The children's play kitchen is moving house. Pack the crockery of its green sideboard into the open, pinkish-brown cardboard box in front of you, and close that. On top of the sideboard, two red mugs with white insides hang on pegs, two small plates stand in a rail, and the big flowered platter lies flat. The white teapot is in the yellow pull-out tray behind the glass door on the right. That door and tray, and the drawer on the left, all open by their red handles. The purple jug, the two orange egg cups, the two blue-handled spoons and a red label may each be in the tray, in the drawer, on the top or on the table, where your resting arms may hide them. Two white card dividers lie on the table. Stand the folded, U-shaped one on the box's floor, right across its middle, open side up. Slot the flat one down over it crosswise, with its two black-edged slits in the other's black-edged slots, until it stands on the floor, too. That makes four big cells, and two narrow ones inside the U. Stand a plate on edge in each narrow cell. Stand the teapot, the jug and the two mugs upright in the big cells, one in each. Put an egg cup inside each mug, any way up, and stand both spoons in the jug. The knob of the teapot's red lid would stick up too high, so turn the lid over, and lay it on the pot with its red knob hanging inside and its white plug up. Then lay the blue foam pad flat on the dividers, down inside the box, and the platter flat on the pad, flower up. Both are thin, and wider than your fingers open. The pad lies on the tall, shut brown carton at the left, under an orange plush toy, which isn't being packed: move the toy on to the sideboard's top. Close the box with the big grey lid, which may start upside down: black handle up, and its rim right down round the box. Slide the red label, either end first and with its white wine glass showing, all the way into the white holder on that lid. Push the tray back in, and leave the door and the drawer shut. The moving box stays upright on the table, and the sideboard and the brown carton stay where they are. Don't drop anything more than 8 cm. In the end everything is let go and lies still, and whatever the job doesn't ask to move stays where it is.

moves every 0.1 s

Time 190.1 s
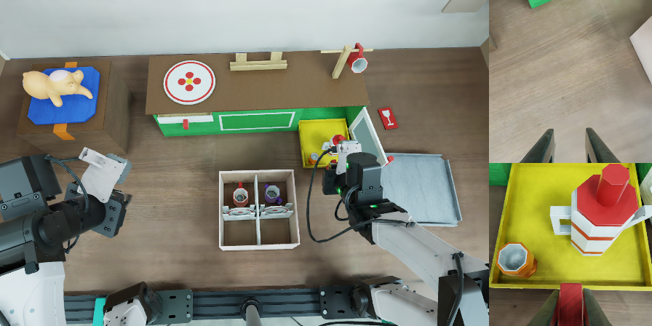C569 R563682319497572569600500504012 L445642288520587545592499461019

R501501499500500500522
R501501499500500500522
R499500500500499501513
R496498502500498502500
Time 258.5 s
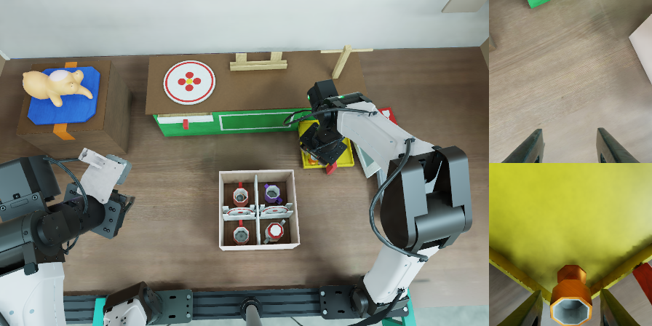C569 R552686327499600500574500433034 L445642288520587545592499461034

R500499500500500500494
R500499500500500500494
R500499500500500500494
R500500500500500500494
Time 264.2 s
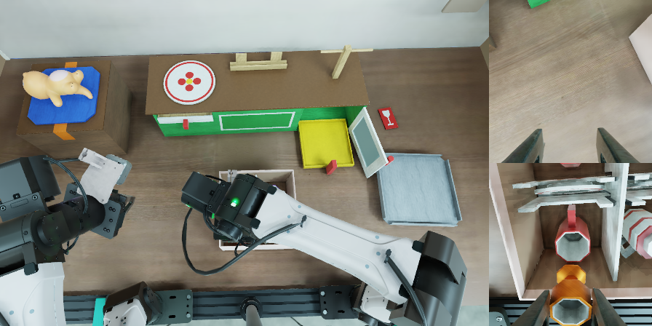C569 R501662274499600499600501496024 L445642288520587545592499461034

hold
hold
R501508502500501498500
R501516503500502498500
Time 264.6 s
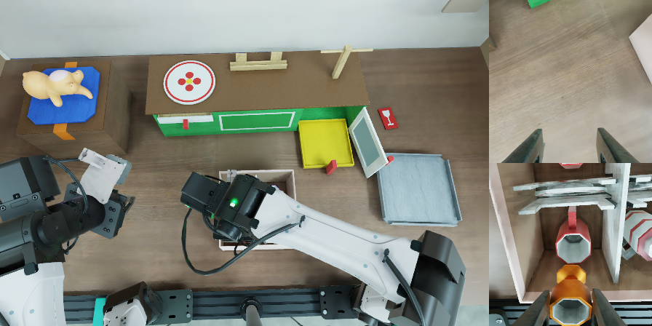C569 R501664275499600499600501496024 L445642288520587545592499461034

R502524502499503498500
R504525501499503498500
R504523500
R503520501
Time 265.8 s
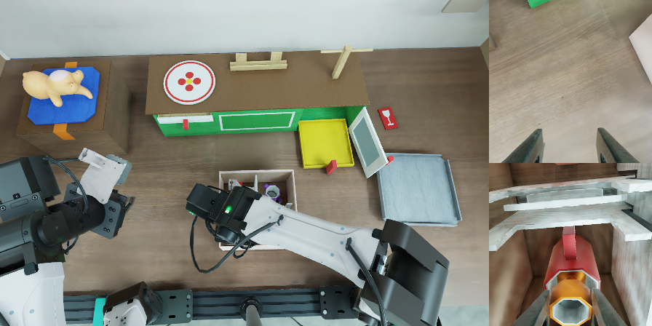C569 R501679274501600499600499494024 L445642288520587545592499461034

R502506502
R502503502
R502500502
R501500502
R501500502
hold
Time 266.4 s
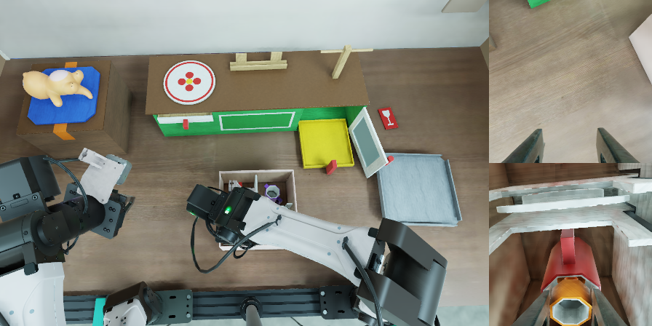C569 R501680274501600498600499494024 L445642288520587545592499461034

R501500501500500500514
R501500501500500500508
hold
hold
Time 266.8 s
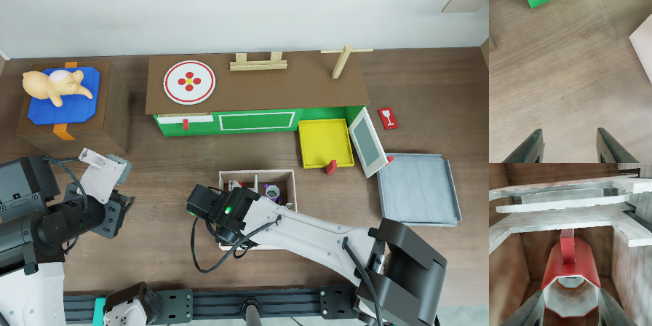C569 R501680274501600498600499494032 L445642288520587545592499461034

hold
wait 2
R499489501502500504500
R498479501504500507500
R498465501504500508500
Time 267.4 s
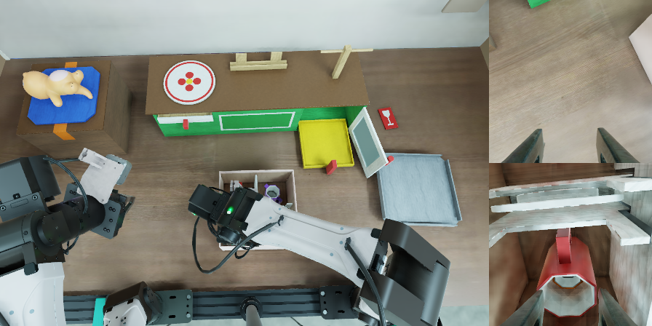C569 R502679274500600499600500494032 L445642288520587545592499461034

R496452502504500507500
R501443506503500506495
R502437511504499507495
R513447517505499507494
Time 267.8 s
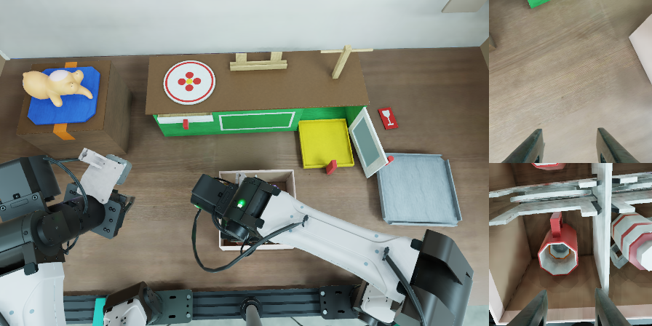C569 R505666275499600500600501492027 L445642288520587545592499461034

R521461520506498507494
R530473521506497505495
R523481513504496503500
R528490511507495501495
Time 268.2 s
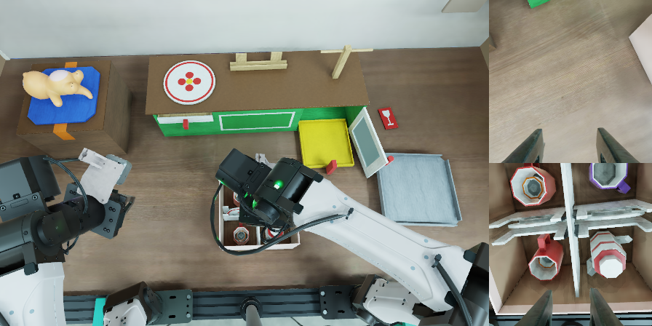C569 R514659282495600504600505491020 L445642288520587545592499461034

R532496513510495500500
R539497517514496499500
R528494514512496500500
R528497515513496499500
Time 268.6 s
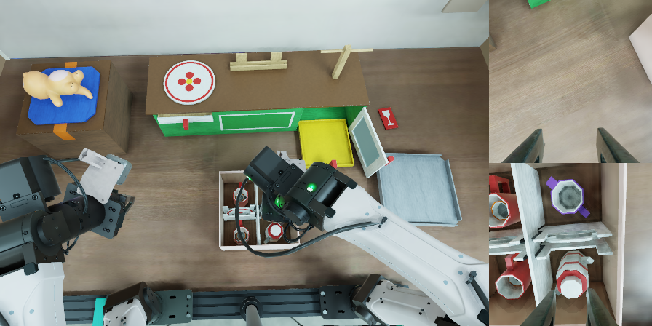C569 R524660286496599514600505493017 L445642288520587545592499461034

R531501517514496499500
R538503519515496498500
R539503520516495498495
R538505520516494497495
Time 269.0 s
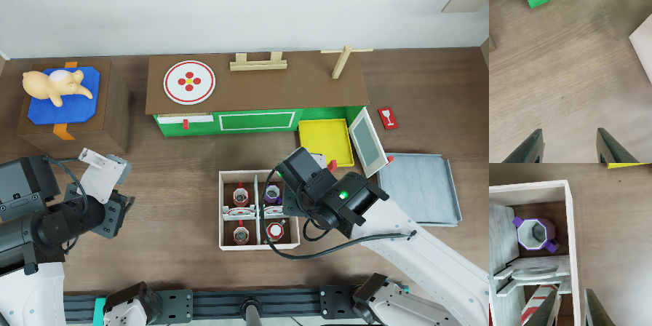C569 R534662292496596527600506493015 L445642288520587545592499461034

R533505515513494496495
R532507514513494496500
R531509517514494497500
R531510515513495496500
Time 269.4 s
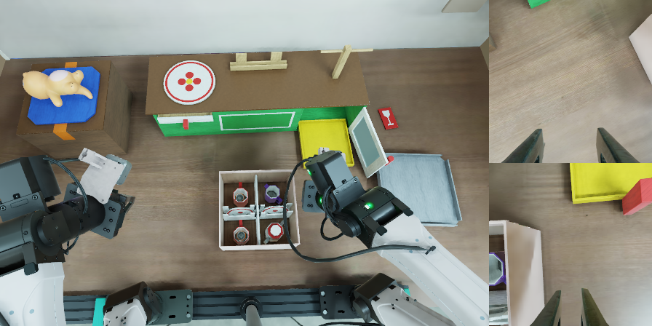C569 R547667299497590543600506495009 L445642288520587545592499461034

R529513515513494496500
R528515516514494496500
R528517516514493496500
R524519514513492496500
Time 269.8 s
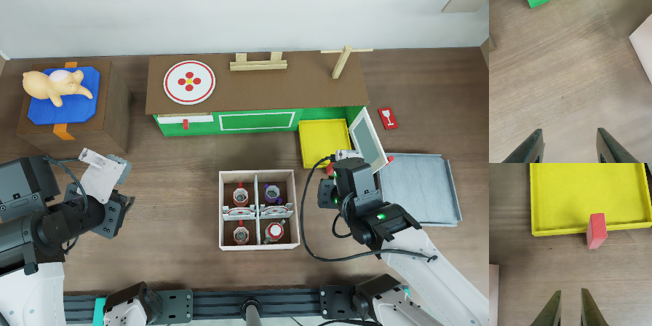C569 R558674306500581559600503495009 L445642288520587545592499461034

R518520513513492496500
R510519510512492497500
R505520507509492497500
R501520511506493498500
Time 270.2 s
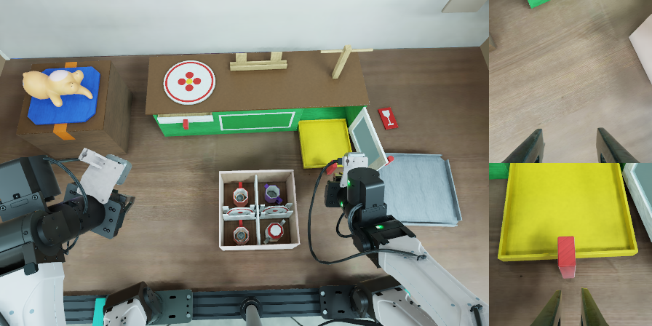C569 R564679311501570572600500498009 L445642288520587545592499461034

R499518518506494498500
R496512527503494499500
R495507532500495499500
R492497536501495500500
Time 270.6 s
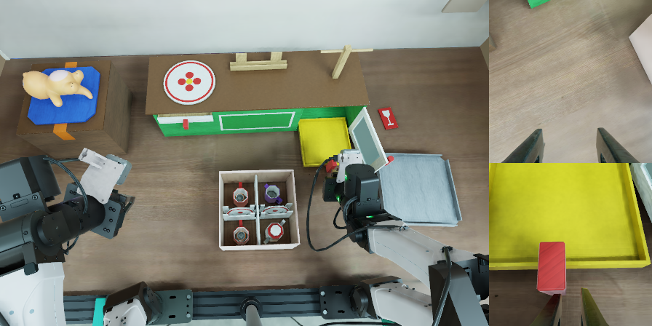C569 R565687318501570571600498500009 L445642288520587545592499461034

R490485548505496502500
R490484551505496502500
R491485548505497502500
R491485548505496502500
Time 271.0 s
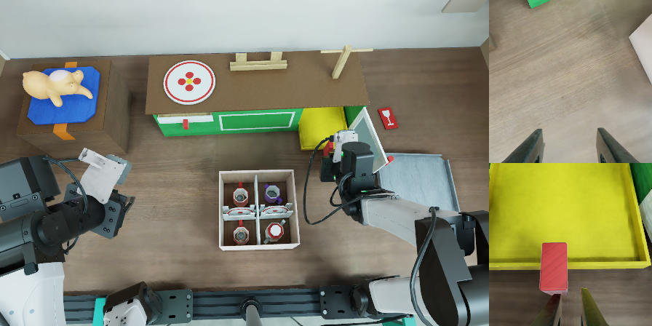C569 R564687331501570572600497501009 L445642288520587545592499461034

R491486546504497502500
R491486545504497502500
R492487533504497502500
R493488528503497502500
